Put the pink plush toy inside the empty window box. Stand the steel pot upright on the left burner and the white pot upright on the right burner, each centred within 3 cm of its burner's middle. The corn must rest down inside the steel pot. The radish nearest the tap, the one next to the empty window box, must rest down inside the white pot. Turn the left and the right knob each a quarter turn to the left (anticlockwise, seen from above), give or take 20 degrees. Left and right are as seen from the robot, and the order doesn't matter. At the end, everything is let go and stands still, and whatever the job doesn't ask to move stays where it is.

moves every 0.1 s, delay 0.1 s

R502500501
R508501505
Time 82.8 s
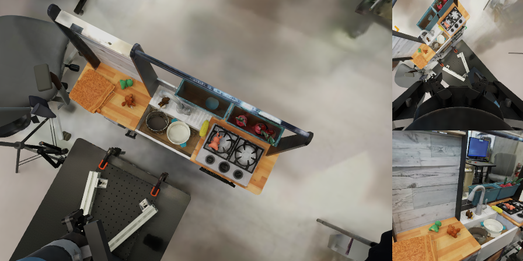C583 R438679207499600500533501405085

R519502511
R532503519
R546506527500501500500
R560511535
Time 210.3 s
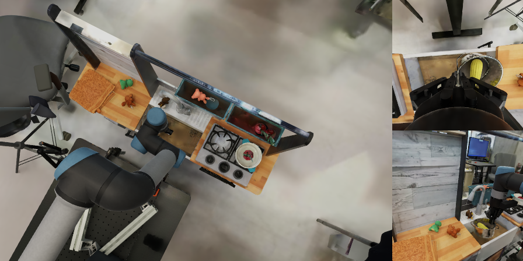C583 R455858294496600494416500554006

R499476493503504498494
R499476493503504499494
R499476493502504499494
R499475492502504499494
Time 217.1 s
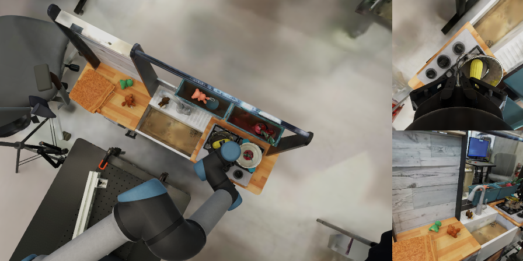C583 R532845262502600499465502594006

R501504502
R501503502
R501503502
R501503502
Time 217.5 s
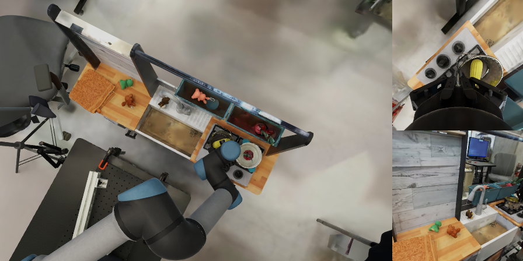C583 R533845262502600499465502594006

R501503503499500499494
R501504503
R501504503
R501503502
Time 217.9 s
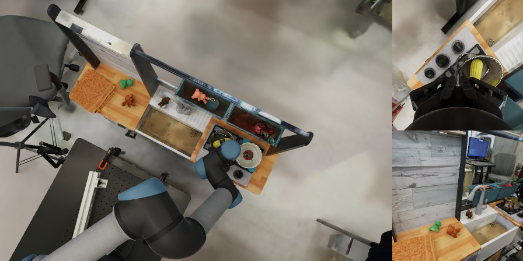C583 R533846263503600498465502594006

R500502501
hold
hold
hold
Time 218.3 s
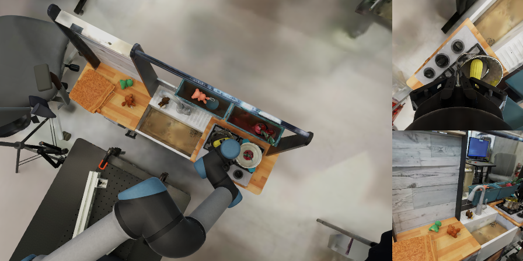C583 R533847263503600498465503594006

R500500500500500500530
R500500500500500500530
R500500500500500500530
R500499500500500500530
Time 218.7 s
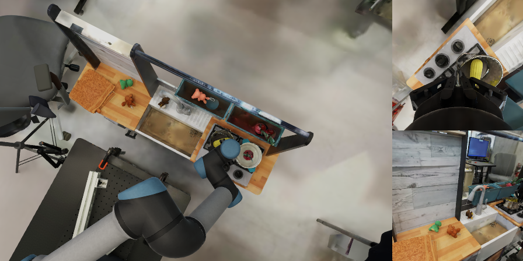C583 R533847263503600498465503594010

R500493499500500500521
R500488499500500500507
R500482499
R500477498
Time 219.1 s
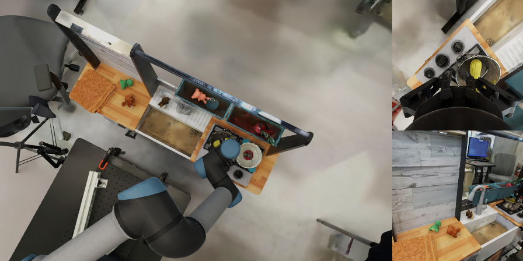C583 R533846263503600498465503594036

R500474498
R500472498
R501474498
R501474497
